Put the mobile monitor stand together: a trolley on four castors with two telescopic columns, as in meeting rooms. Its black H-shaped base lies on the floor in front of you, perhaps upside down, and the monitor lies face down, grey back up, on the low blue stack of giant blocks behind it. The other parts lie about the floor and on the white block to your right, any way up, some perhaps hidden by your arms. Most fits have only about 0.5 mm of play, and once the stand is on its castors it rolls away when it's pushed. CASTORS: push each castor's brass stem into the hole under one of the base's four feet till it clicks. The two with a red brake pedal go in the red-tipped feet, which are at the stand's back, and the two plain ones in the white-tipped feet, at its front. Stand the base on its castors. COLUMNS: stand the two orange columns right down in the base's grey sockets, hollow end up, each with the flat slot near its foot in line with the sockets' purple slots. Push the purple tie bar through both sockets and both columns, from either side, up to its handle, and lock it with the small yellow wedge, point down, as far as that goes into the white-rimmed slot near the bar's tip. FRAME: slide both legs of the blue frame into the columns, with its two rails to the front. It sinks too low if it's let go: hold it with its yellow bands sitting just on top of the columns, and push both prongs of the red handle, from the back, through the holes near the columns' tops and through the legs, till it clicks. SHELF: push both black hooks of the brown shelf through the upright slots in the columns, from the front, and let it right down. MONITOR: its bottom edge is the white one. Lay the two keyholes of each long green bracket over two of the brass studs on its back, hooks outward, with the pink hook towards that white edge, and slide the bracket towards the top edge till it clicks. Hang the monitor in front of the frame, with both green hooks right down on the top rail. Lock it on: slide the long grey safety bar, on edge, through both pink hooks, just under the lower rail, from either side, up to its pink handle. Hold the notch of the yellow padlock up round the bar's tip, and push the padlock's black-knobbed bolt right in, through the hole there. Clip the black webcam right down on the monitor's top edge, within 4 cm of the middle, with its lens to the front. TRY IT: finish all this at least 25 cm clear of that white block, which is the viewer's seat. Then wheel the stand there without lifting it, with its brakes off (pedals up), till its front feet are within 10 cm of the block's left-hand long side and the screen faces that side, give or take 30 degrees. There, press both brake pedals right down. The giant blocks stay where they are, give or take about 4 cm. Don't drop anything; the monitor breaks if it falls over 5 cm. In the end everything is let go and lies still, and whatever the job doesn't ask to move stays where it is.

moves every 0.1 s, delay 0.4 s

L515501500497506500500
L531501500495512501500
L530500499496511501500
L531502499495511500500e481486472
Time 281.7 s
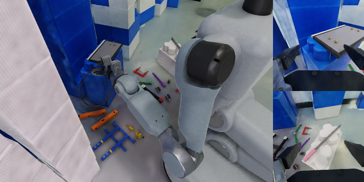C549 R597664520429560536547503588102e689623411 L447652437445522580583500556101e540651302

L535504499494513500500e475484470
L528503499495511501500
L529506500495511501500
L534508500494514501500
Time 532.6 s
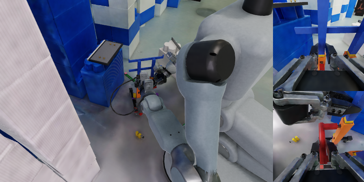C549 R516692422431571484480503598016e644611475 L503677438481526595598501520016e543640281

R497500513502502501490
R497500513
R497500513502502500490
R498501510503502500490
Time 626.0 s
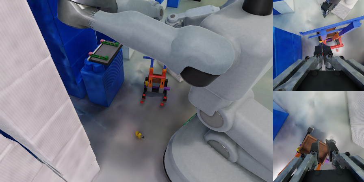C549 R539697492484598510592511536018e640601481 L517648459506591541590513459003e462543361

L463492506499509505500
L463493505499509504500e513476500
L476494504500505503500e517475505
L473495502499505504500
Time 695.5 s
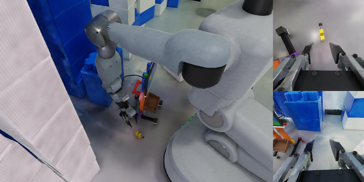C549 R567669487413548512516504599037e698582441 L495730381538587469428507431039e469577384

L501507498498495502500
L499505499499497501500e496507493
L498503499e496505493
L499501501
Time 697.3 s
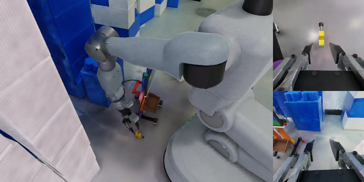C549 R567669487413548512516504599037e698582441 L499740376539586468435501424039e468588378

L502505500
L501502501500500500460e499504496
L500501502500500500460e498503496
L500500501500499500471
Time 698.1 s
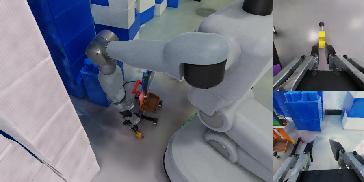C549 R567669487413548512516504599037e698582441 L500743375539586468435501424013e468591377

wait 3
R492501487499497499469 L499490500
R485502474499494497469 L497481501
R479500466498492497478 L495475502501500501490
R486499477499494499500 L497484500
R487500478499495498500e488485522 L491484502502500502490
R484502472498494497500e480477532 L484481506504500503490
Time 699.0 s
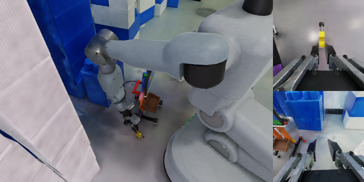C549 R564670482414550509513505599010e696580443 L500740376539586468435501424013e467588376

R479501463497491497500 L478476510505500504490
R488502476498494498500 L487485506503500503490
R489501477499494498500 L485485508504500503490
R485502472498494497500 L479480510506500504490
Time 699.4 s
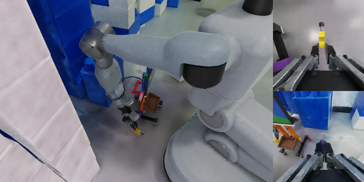C549 R558670473415553501505507600002e691575452 L496732377537588472435503424013e464580375

R481502463498492496500 L473476515507499505490
R489502475499495498500 L484485509504500503490
R489502479498495499500e480497514 L485485510504500503490
R486504478498495498500 L481480513506499504490
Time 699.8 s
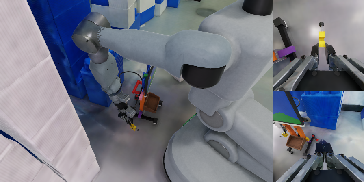C549 R552671463417556492497509600002e680566465 L489725381533592478435505424013e461571371

R482504475499494497500 L475476518507499505490
R489503481499496498500 L485485511504500503490
R490504489 L487485514504499504490
R489508493 L484481518505498505490
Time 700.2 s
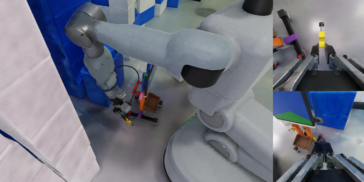C549 R546672454420558485490511599002e669561474 L482718387528595485436507424013e460563367

R486509492 L480476523506498505490
R492507495 L488485514504499503490
R497503497 L490487517503498504490
L490484524504497505490
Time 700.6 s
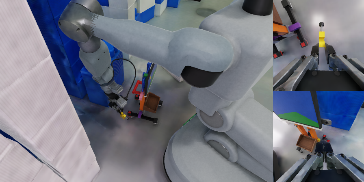C549 R541674448421559483487512598002e660561480 L475711393523597492436509424013e459556363

L487479533506497507490
L493486520504498504490
L497489521502497504490
L497488528502495506490
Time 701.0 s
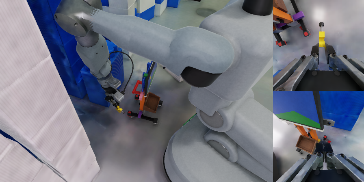C549 R540676447422559482487512598002e655562482 L470705401518598498438510422013e460551362

L496484537504496507490e505493508
L498489522503498504490e502497502
L501491523502497504490
L502491530501495506490
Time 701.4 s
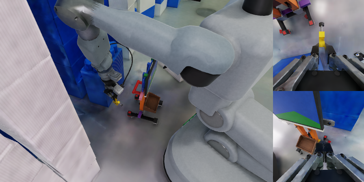C549 R539676447422559482487512598002e655562482 L468700411510599503442508419013e461547363

L504488539502495506490
L501492524502497504490
L502493523501497504490
L505492529500495505490
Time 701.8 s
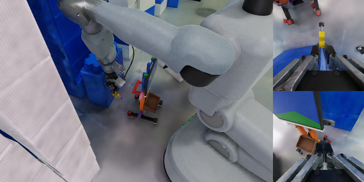C549 R539676447422559482487512598002e654562482 L468696421503600506447507416013e463545367

L509490540501495505490
L505494524501496504490e502507508
L507494522501496502490e500509505
L513494526500495501490
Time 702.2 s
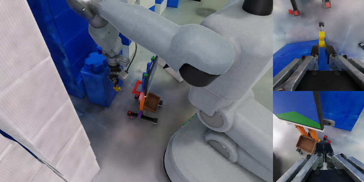C549 R539676447422559482487512598002e654562482 L469692432496600507452504412013e466545373

L517491536500495502490
L510494523500497501490
L513494519500497499490e498513503
L520494519498496497490e498518504
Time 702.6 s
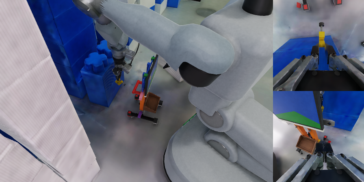C549 R539676447422559482487512598002e654562482 L473690442492599507458503409013e469547378

L530492527499496495490
L532493522498497492490
L533494517497498490490
L531495514497498490490e499522505
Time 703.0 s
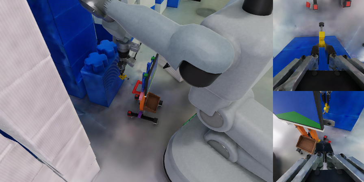C549 R539676447422559482487512598002e654562482 L480687450493600504463501407013e471550384

L534496511496499489490e497526502
L537498507496499487490
L533498506497499489490
L533499503496500489490
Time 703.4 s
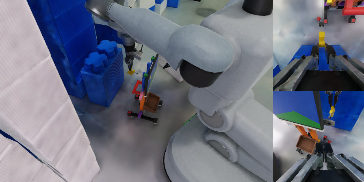C549 R539676447422559482487512598002e654562482 L493685457505600500466501406013e473556387

L535500501495501487490e502528504
L530501501496500489490e501529502
L527500501497499490490
L522499499497500491490
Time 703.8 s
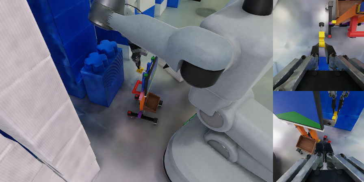C549 R539676447422559482487512598002e654562482 L508684458523597493468501405013e473565389

L518500499497501493490
L514500499498500495490
L511500499499500496490
L506498496
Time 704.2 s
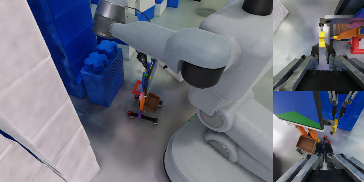C549 R539676447422559482487512598002e654562482 L519684458537592488467501405013e474573390

L502498494
L501496493499500499490e495503493
L500496494e495503493
L502497494
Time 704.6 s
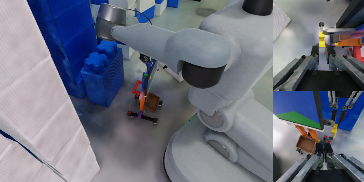C549 R539676447422559482487512598002e654562482 L523684457542590486467500406013e474575390

L502498494500500499490
L501498497
hold
hold
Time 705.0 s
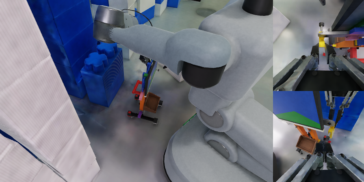C549 R539676447422559482487512598002e654562482 L523683454543589485467500406013e473576388

hold
hold
hold
hold
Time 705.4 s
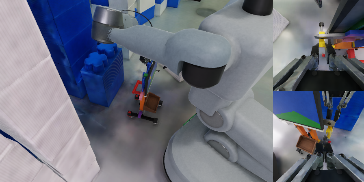C549 R539676447422559482487512598002e654562482 L523682453544589485467500406013e472575387

hold
L499498499
L499497499500499500490
L499496499
L500496500
L500497500
L500498500
L500498499
hold
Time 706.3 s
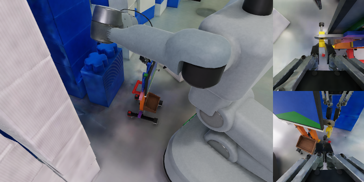C549 R539676447422559482487512598002e654562482 L523681453544589486468501405013e471575387

L499498499
L499498500
L499497500
L500496500
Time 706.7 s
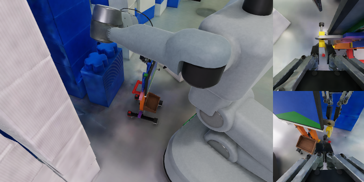C549 R539676447422559482487512598002e654562482 L524680453544589486468501405013e471574386

L500494500
L500493500
L499494499
L499496499
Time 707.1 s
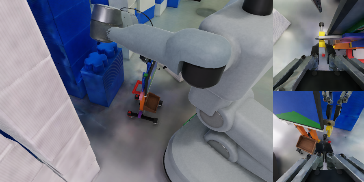C549 R539676447422559482487512598002e654562482 L524679453544589486468501405013e471573386

L500497499
L500497500
L500497500
L499498500
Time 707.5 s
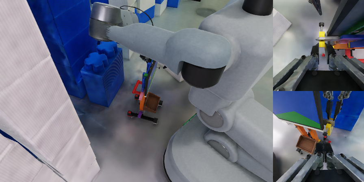C549 R539676447422559482487512598002e654562482 L524676453544589486468501405013e470572386

hold
hold
hold
R497499501500499501500
